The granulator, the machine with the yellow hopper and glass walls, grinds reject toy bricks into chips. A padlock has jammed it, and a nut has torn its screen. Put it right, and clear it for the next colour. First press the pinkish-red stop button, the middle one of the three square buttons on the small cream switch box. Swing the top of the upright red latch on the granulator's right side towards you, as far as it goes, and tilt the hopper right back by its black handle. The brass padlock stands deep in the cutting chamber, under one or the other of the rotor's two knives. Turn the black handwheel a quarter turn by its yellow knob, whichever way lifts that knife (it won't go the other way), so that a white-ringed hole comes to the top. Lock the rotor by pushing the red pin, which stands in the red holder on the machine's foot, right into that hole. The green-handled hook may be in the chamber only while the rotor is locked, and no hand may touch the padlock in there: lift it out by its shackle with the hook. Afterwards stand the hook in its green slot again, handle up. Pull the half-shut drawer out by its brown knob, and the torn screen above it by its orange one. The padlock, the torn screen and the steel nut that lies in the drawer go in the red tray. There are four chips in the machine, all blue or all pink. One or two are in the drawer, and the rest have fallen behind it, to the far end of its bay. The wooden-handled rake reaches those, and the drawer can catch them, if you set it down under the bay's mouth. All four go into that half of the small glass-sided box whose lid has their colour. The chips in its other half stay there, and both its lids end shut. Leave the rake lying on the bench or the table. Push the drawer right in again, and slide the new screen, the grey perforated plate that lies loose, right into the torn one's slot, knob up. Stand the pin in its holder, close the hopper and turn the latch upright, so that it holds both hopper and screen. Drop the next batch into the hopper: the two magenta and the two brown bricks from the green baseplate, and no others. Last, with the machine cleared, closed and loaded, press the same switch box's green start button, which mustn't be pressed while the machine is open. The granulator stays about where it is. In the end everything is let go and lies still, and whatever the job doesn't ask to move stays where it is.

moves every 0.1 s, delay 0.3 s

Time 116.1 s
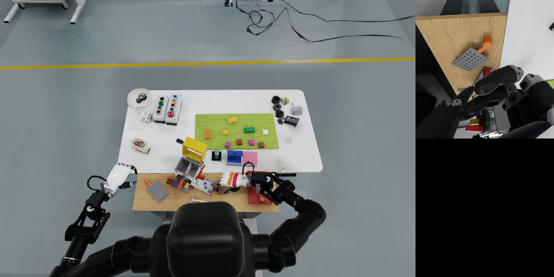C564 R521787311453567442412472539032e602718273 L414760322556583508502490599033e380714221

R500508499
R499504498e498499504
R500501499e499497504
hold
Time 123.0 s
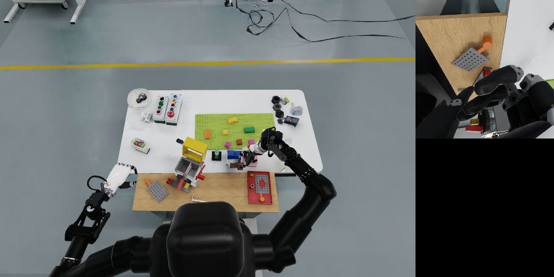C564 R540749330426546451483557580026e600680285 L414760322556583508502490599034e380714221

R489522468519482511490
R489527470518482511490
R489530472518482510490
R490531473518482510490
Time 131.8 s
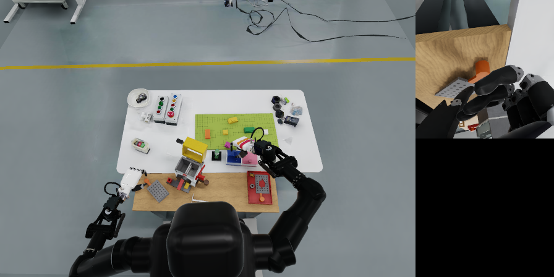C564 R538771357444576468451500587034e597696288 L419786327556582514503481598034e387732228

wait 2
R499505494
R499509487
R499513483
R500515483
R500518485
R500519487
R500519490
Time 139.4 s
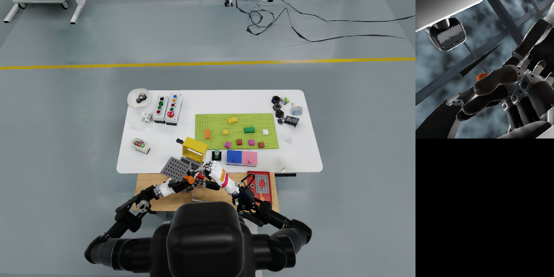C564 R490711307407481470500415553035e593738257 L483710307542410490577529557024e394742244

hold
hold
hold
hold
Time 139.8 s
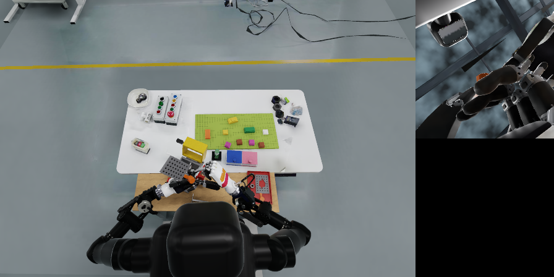C564 R490710307407481470500415553035e592739256 L483710307539408491578528556024e396743244

hold
hold
hold
R496498495500497502500
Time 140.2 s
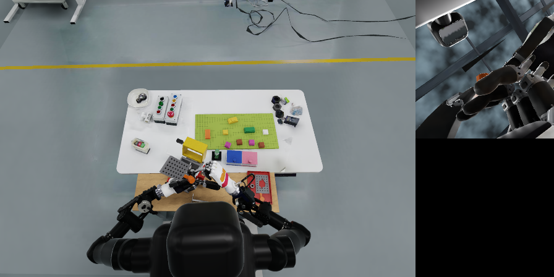C564 R490710307407481470500415553035e592740255 L483710307539408491578528556024e396743244

R493496489499495503500
R490497492499497502500
R489497494e485512492
R493498498e488510491
R499499501
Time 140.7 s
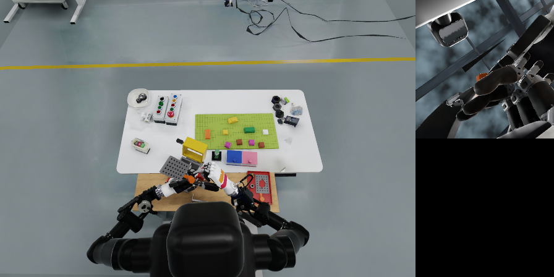C564 R488710304408479466500415553035e591741255 L483710307539408491578528556024e396743244

hold
hold
hold
R500500501500500500471
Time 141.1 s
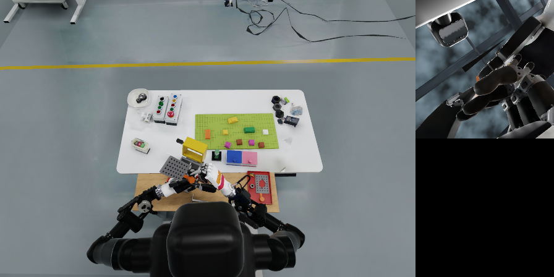C564 R486709303409478466500415553035e587743254 L483710307539408491578528556024e396743244

R500500501500500500471
R500500501500500500488
R500500501500500500490
R500500501500500500490
R500500501500500500490
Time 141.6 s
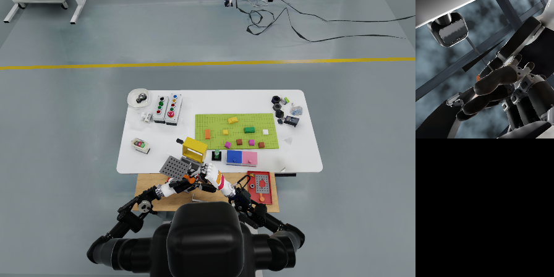C564 R486709303409478466500415553023e587743254 L483710307539408491578528556024e396743244

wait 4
L501500499500500500517
L501500499500500500517
L500500499500500500510
hold
hold
hold
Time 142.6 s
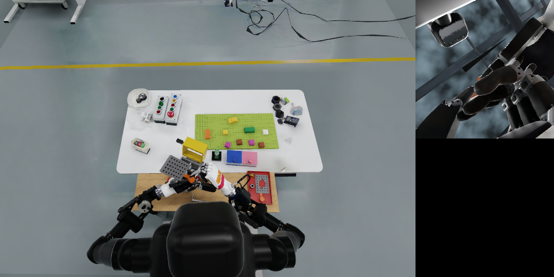C564 R486709304408478466500415553023e587743254 L483710307539408491578527556030e396743243

L496509501
L493517502
L493520503496500500500
Re496504493 L494516502493501499500
R507508500497501498490e502502486 L496511500485502498500
R514518500494502496490 L497508499478502498500
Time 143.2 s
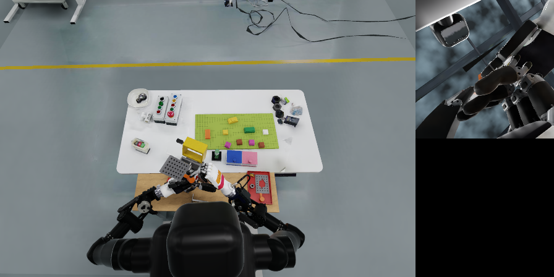C564 R486709304409478466500415553023e587743253 L481714308539408491578527556031e396743242

R526533500491503492490 L497509495474503497500
R535542499488503489490 L497512494472504497500
R543546496486503488490 L496515494471504498500
R547546492485503488490 L494517493471504498500
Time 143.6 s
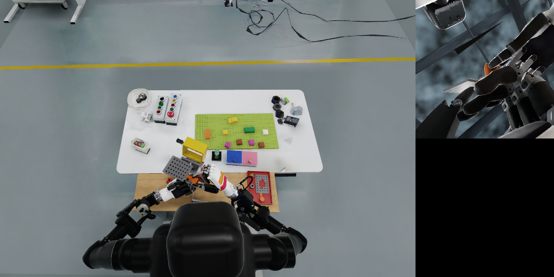C564 R490713303407480468498418557023e590742248 L479717308534407513581536546031e393740239

R549546490484502487490 L493520493471504498500
R550545488484501487490 L492522493471504499500
R550544488484500486490 L490524492471504499500
R550545488482500485490 L489524492471504500500
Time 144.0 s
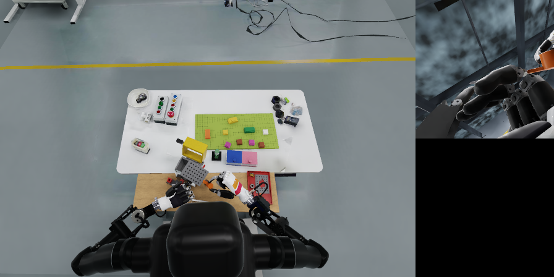C564 R509732301403490476489434574023e605728236 L477724306531421553586547521031e387732233

R543545492481499485490 L489526493471504500500
R537545495481498485490e509476501 L489526493471504500500
R521541503483497486490 L488526493471504500500
R508538510484497487490 L488525493471503500500
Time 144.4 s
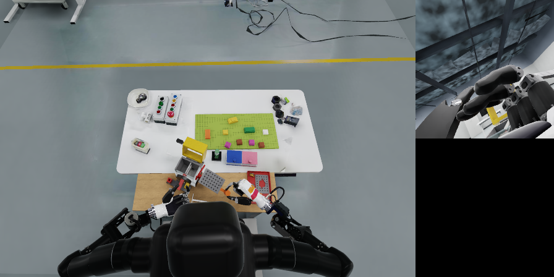C564 R526747298403500477480454586023e613714231 L473733304532445577587548498031e382723231

R491530517487496490490 L488524494471503501500
R482525520490496491490 L488523495472503501500e492477512
R479511517495497496490 L489519497475502501500
R481503512 L490516499477501501500
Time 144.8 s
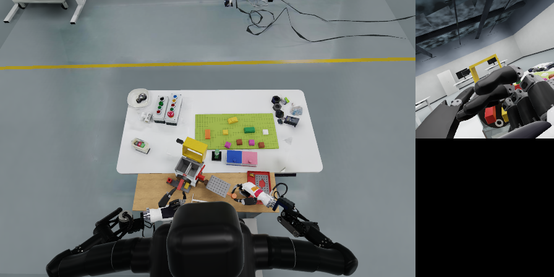C564 R533763299405513472470482593023e614711235 L469743302535482592588540474031e378714232

R489500505 L494510499483501501500
R496501501 L496506500489501501500
L497502501495500501500
L498500502e499495505
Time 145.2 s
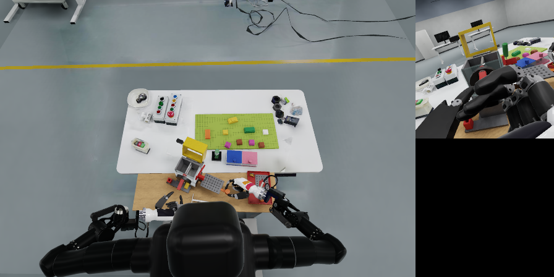C564 R526768305407516468466489594023e612718242 L465751300537517591587527460031e376708236

hold
L499498502
L500499501
hold
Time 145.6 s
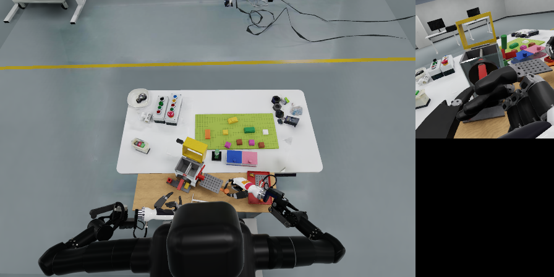C564 R525768305407516468466489594023e612719243 L465752300537524590587525458031e375706237

hold
R495499502
R489498504498500500490
R487497504
R488497503
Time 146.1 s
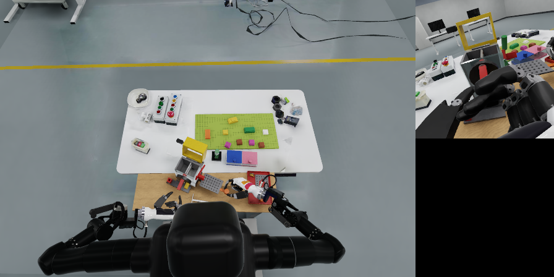C564 R525768306407516468466490594023e611719243 L464752300537524590587525458031e375706238

R490499503
R490499503
R494499502
R498499500
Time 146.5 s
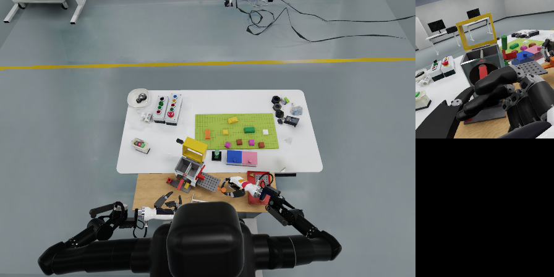C564 R521768307407516468466491594023e610721245 L464752300537524590587526458031e375706238

hold
hold
R495500501
R491500503
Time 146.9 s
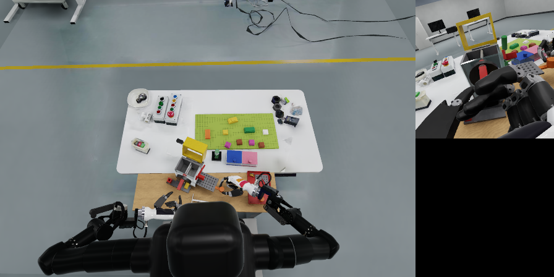C564 R519768308407515468466491594023e609723246 L464752300537524590587526458031e375706238

R488500504
R488500505
R488500505
R488500505
R484500506
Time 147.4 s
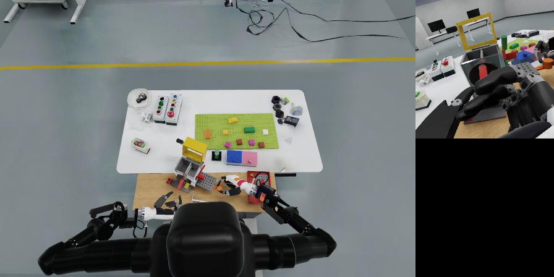C564 R516768309407515468466491594023e608725248 L464752300537524590587525458031e375706238

R481500508
R478500509
R477500510
R477500510
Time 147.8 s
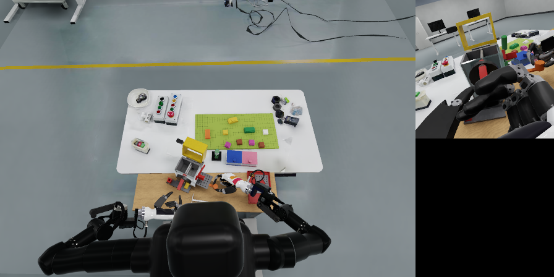C564 R511768312407515468466491594023e605728251 L464752300537524590587525458031e375706238

R477500509
R481500507
R485500505
R489500504
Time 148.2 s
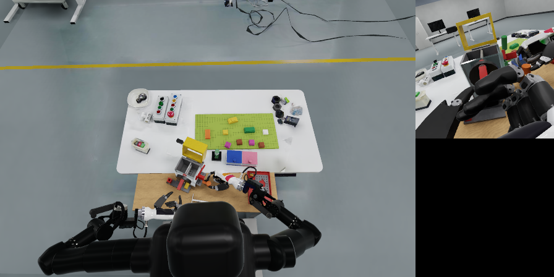C564 R502768316407515468466491594023e599733256 L464752300537524590587525458031e375706238

R490500503
R494500501
R497500500
hold
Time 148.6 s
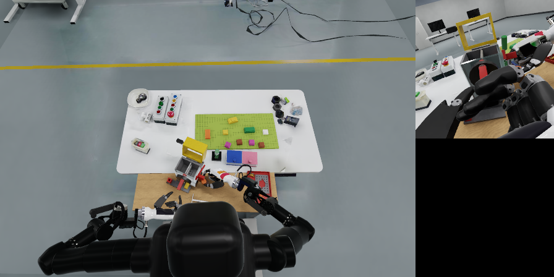C564 R497768318407515468466491594023e595735260 L464752300537524590587525458031e375706238

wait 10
R498500499500500501528
R498500499500500501528
R498500500500500500517
R500501500500500500505
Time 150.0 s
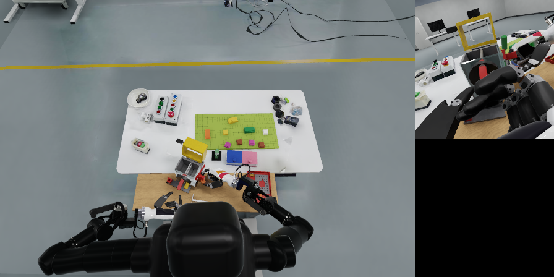C564 R496768319407515468466491594026e595736260 L464752300537524590587525458031e375706238

hold
hold
hold
R509499503 L502501503497497496500
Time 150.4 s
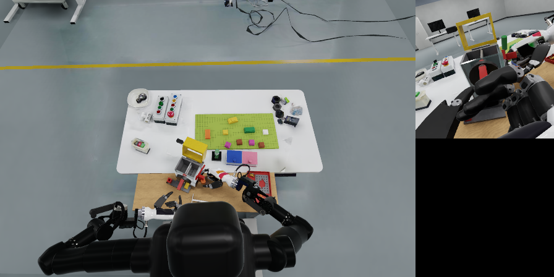C564 R496768318407515468466491594040e595736260 L464752300537524590587525458031e375706238

R517497506 L504501506494494492500
R520497506498502500500 L504501508493492490500
R518496503496503501500 L504502508492491490500
R515493495489506504500 L505504511494494493500
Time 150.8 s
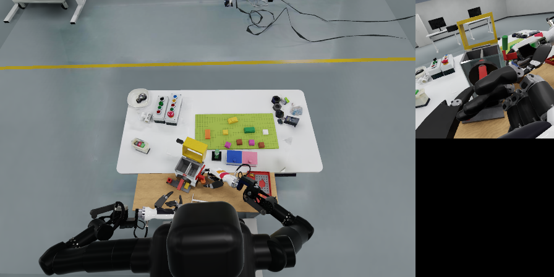C564 R498767319407515467466491594040e596735260 L465752301535525590590519460031e376709238

R514491490483510506500 L505505513498498497500e503513510
R514492485478512506500 L505504516e503510515
R514492484476512506500 L504502519
R512493483478511505500 L503500511
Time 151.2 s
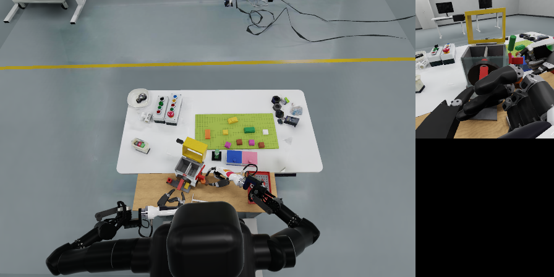C564 R504765319404507473473500596040e599733257 L467754304530530591594507466031e377714237

R511495484479510504500 L502499504
R508497487484507502500
R505498492490504501500 Le498494506
R502498496495502501500 Le498494506
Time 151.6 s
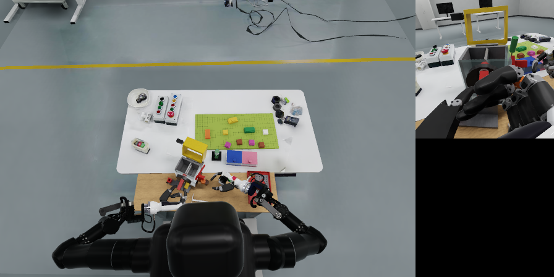C564 R509762313401493490488531594040e603731250 L468755309530529591594507467031e378717242

L498498503
Re503496502
Re503496502 L500502499
hold
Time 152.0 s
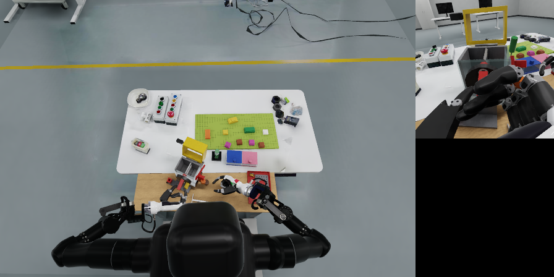C564 R510761310401490497493543590040e605729247 L469754309530528591594508467031e378716243

hold
hold
hold
hold
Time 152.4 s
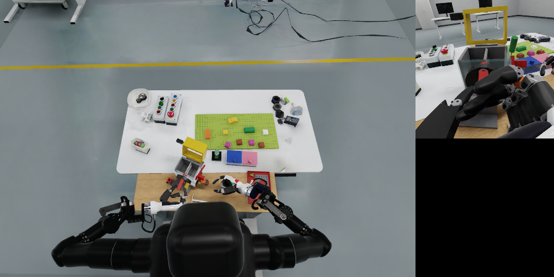C564 R511761310401490497493543590040e605728248 L469755309530529591594507466031e378716243

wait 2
L500500500500500500474
L500500500500500500474
L500500500500500500490
hold
